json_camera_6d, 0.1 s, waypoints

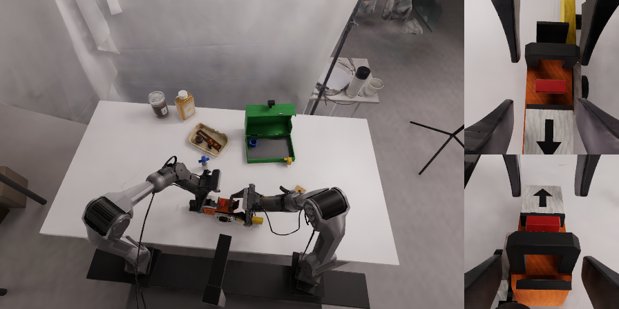R 6 197 1020, -86 13 49, 16 -85 50, 68. L -63 164 993, 55 48 68, -12 85 -51, 50. Camera 1059, 1 -51 -86
{"right": {"position": [0.006, 0.197, 1.020], "rotation": [-0.478, -0.507, -0.717, 0.156, -0.853, 0.499], "gripper": 0.068}, "left": {"position": [-0.063, 0.164, 0.993], "rotation": [0.823, -0.199, -0.532, -0.122, 0.853, -0.508], "gripper": 0.050}}

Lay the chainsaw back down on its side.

{"right": {"position": [0.003, 0.192, 1.010], "rotation": [-0.433, -0.520, -0.736, 0.158, -0.848, 0.507], "gripper": 0.070}, "left": {"position": [-0.120, 0.136, 0.982], "rotation": [0.793, -0.387, -0.470, 0.115, 0.854, -0.508], "gripper": 0.055}}
